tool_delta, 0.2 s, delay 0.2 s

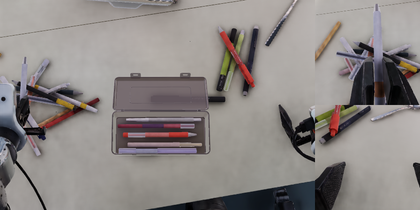R 282 809 177, -26 44 86, 92 -15 36, 82. L -244 751 170, 1 66 75, 100 0 -1, 10. Camera 844, 0 98 21, 100 0 0

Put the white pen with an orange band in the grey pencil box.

L500516496492500508490
